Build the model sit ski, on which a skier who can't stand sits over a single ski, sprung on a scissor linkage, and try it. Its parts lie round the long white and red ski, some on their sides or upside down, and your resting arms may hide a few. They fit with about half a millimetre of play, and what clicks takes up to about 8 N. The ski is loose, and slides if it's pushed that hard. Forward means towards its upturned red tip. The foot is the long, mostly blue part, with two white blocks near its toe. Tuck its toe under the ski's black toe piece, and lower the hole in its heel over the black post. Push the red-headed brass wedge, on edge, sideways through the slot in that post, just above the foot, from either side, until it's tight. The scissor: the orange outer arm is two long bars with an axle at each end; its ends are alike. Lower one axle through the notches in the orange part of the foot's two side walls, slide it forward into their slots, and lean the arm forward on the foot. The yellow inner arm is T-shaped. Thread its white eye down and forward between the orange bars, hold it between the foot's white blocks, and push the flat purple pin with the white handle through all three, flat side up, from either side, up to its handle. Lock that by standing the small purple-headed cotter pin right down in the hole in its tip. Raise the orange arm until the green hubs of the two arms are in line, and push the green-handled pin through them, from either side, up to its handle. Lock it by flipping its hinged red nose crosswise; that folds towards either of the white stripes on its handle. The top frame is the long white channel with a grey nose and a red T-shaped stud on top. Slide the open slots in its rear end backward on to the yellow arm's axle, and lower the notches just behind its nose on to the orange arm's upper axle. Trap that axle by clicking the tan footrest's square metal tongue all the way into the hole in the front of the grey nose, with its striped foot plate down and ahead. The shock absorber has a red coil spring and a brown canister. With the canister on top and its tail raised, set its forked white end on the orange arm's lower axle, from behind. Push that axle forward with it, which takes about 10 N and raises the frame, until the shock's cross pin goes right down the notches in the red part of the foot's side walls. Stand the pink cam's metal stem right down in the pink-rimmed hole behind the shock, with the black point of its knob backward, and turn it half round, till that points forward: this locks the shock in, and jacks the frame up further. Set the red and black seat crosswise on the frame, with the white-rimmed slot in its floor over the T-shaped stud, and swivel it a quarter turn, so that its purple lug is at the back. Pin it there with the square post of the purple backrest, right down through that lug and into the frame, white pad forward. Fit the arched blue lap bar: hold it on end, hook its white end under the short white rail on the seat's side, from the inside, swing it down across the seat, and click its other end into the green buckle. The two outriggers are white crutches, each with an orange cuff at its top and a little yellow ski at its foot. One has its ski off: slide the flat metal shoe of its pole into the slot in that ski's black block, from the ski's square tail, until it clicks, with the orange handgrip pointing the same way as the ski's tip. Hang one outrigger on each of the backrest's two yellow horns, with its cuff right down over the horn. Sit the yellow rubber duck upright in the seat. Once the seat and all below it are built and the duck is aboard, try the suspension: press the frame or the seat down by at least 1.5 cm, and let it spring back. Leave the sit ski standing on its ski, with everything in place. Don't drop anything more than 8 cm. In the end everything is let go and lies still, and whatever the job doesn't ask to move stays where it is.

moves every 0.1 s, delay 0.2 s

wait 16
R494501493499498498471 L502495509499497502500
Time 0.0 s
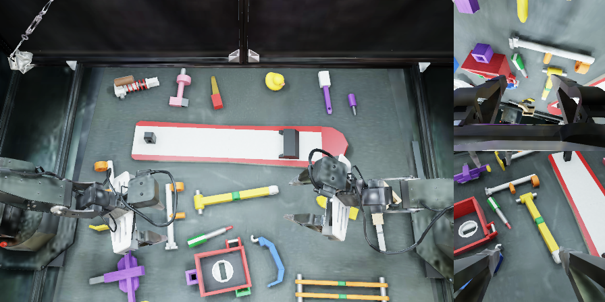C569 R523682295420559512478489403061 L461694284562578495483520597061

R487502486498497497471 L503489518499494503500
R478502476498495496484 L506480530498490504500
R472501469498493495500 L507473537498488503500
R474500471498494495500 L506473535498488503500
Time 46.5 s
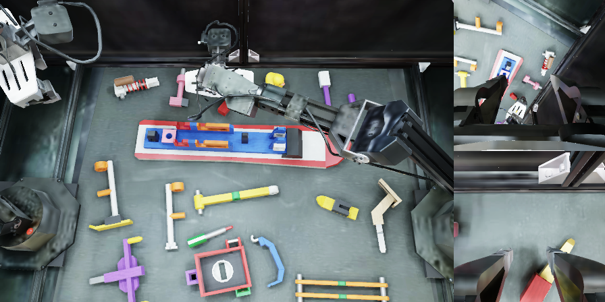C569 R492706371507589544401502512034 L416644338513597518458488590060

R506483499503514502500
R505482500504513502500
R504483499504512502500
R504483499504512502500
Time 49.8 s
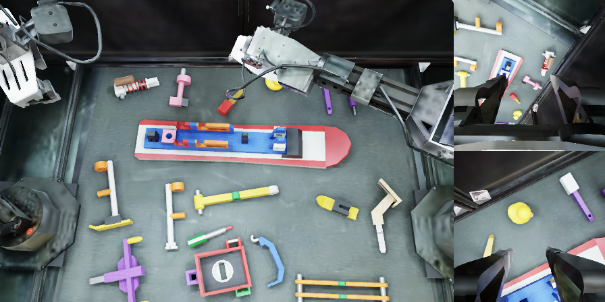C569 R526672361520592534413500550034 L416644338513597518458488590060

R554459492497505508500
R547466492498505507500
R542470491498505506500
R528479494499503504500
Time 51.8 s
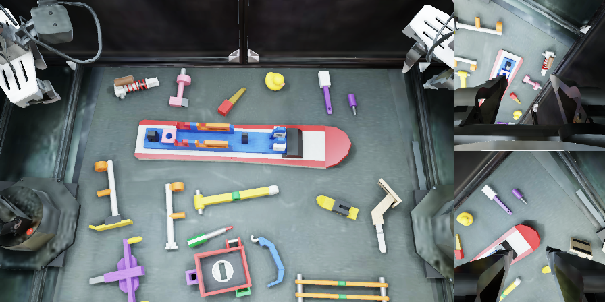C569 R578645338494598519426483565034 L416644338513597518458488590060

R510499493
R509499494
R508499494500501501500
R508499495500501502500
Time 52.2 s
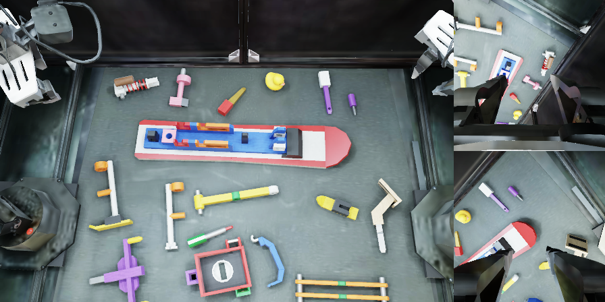C569 R581645335492598519427481566034 L416644338513597518458488590060

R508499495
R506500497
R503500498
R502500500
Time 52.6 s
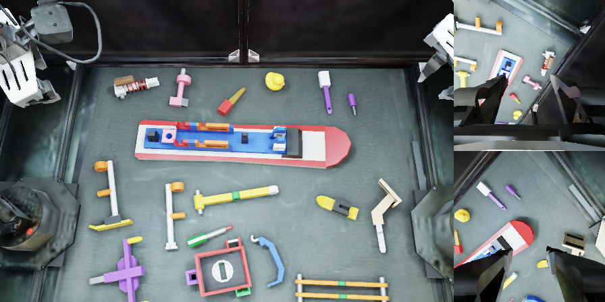C569 R583644333490598519428480566034 L416644338513597518458488590060

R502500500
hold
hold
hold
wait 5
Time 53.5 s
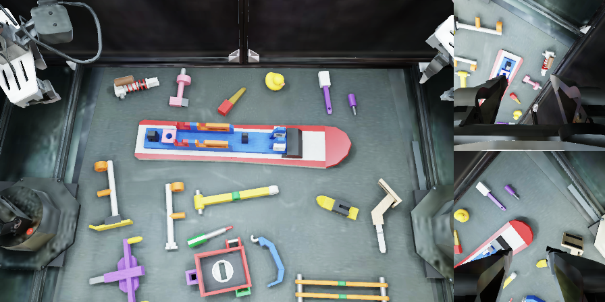C569 R584644333490598519428480566034 L416644338513597518458488590060

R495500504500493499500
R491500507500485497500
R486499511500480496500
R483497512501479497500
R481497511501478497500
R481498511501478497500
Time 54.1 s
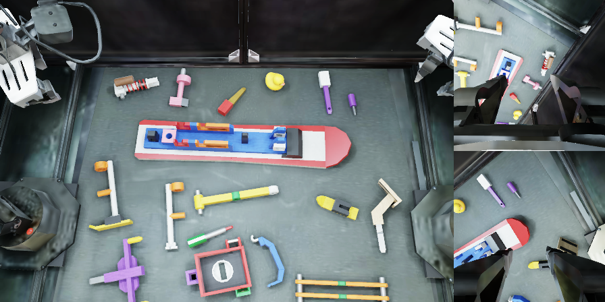C569 R581645336491598516415484550034 L416644338513597518458488590060

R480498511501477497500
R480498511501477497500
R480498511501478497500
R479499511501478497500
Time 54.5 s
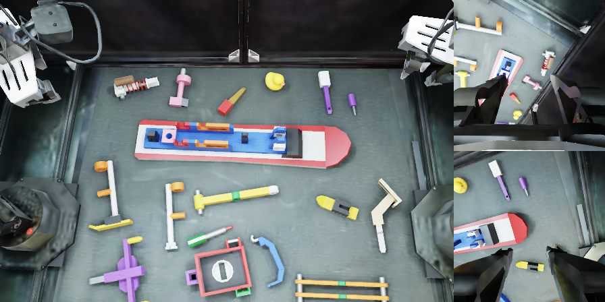C569 R576646340492599514404488524034 L416644338513597518458488590060

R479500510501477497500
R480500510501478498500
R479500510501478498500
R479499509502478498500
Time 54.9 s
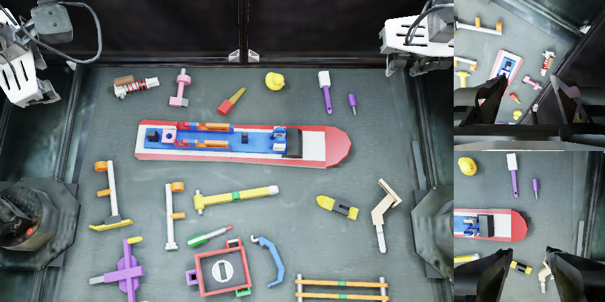C569 R570647344492599512400493496034 L416644338513597518458488590060

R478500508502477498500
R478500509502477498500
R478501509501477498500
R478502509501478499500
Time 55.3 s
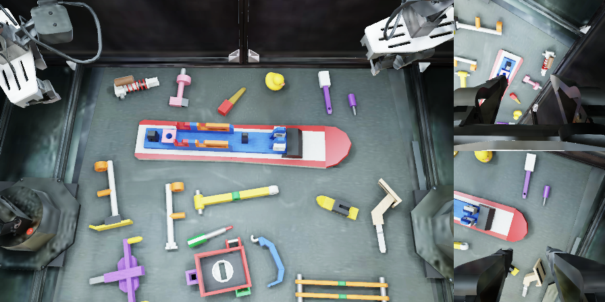C569 R564649347493599510405497469034 L416644338513597518458488590060

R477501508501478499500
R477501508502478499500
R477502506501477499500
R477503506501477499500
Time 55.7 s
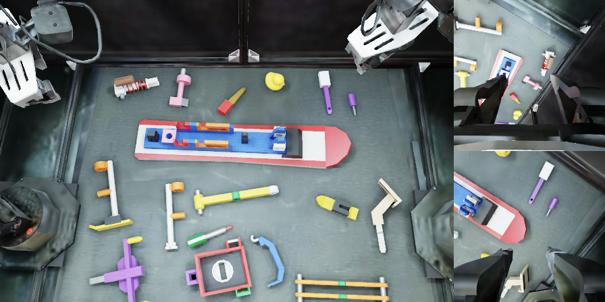C569 R558651351494600508417500444034 L416644338513597518458488590060

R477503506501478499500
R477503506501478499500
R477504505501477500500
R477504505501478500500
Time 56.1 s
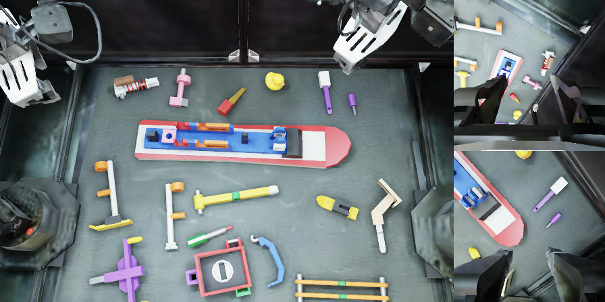C569 R552654353495600506437502423034 L416644338513597518458488590060

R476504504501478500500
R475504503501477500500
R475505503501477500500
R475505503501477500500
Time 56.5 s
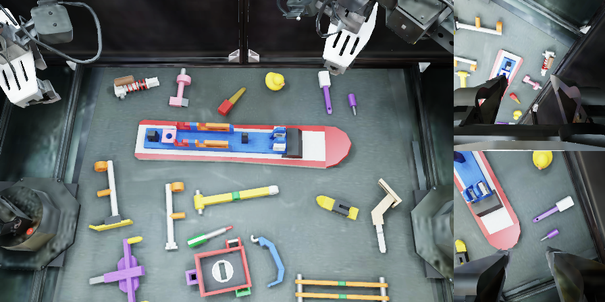C569 R545658356496600505461503408034 L416644338513597518458488590060

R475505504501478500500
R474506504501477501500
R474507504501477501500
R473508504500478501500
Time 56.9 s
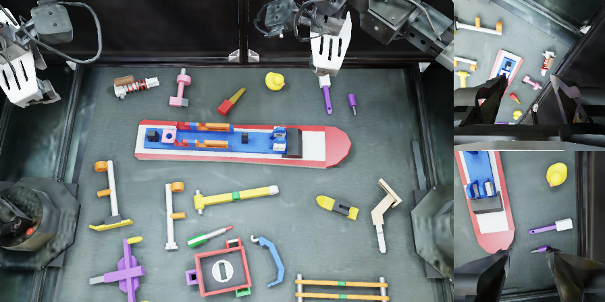C569 R538663358498600503489503401034 L416644338513597518458488590060

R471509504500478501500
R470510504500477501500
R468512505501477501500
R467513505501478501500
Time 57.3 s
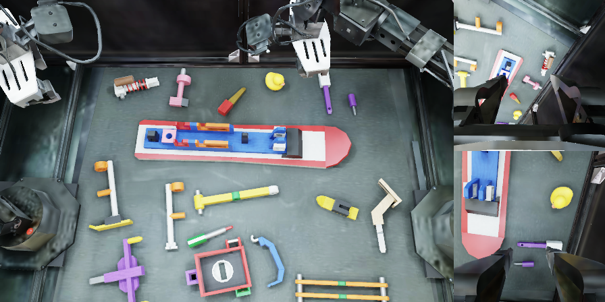C569 R530669360498600502517502402034 L416644338513597518458488590060

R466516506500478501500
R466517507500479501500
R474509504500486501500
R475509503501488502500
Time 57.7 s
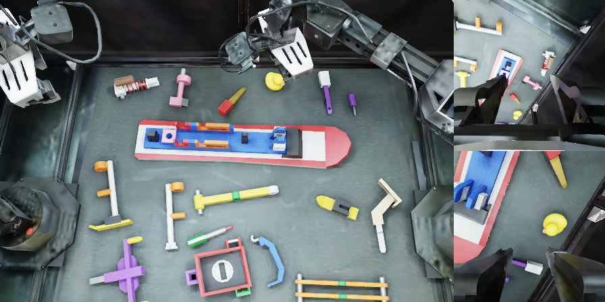C569 R520677363500600500544500410034 L416644338513597518458488590060

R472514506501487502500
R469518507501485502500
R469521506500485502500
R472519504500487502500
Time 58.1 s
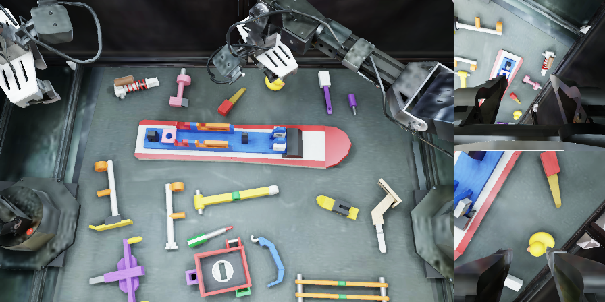C569 R512686366501600499558499418034 L416644338513597518458488590060

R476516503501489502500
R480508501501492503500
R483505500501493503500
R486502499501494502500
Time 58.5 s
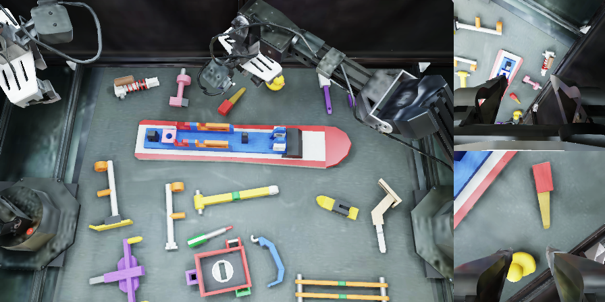C569 R506696369501600499568498427034 L416644338513597518458488590060

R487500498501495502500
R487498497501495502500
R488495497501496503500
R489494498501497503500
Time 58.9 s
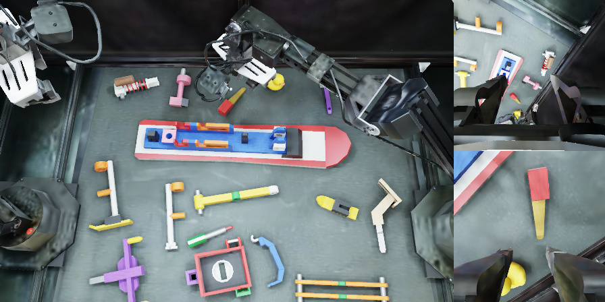C569 R503701369502600498572498431034 L416644338513597518458488590060

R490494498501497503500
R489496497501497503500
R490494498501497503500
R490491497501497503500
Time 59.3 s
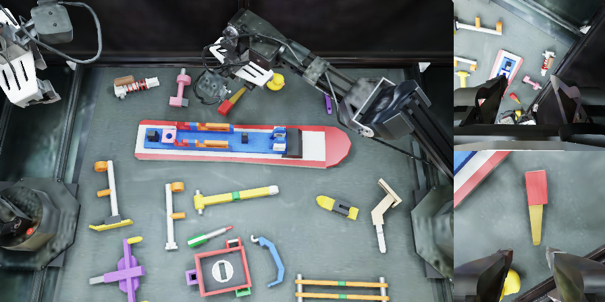C569 R502703370502600498574497433034 L416644338513597518458488590060

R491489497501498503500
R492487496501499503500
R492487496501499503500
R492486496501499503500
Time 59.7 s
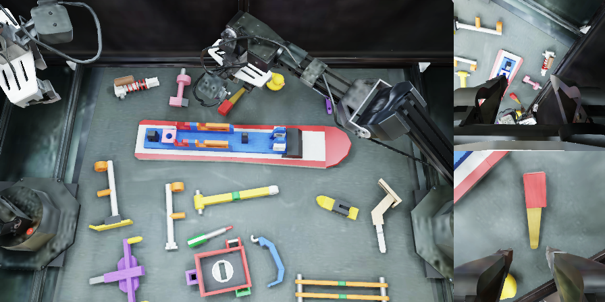C569 R502705370502600498575497434034 L416644338513597518458488590060

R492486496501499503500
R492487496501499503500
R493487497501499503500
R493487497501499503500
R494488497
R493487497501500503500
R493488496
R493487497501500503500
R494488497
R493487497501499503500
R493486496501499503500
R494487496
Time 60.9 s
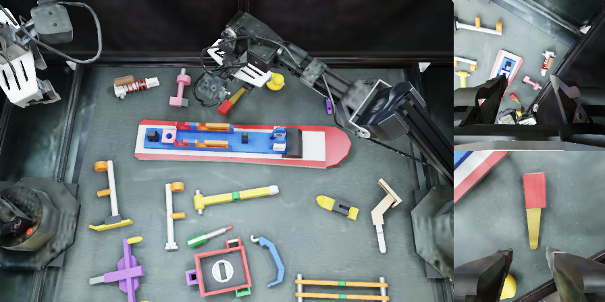C569 R501704370502600499576498435034 L416644338513597518458488590060

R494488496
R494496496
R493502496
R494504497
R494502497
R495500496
